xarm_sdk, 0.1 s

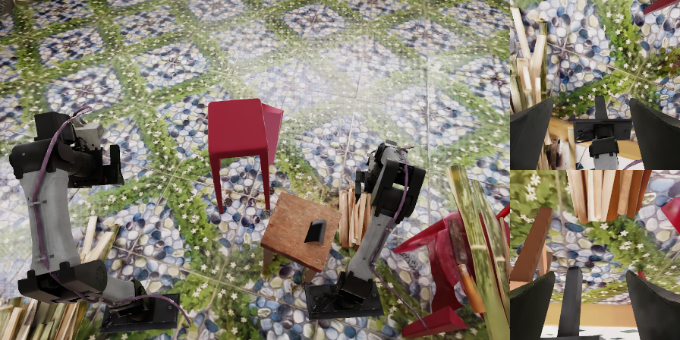R 332 -480 246, -4 2 -100, -26 -97 0, 80. L 279 354 570, 48 -2 -88, 1 -100 2, 87. Camera -153 -43 1234, 56 -2 -83, -5 -100 -2
right.set_servo_cartesian([331.9, -480.4, 246.3, -179.7, 2.4, -15.0])
right.set_gripper_position(784)
left.set_servo_cartesian([278.7, 354.2, 569.9, 178.5, -28.8, 1.2])
left.set_gripper_position(850)

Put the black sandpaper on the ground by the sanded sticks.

right.set_servo_cartesian([307.8, -443.4, 318.2, -180.2, 0.4, -18.0])
right.set_gripper_position(787)
left.set_servo_cartesian([278.8, 354.2, 570.0, 178.5, -28.8, 1.2])
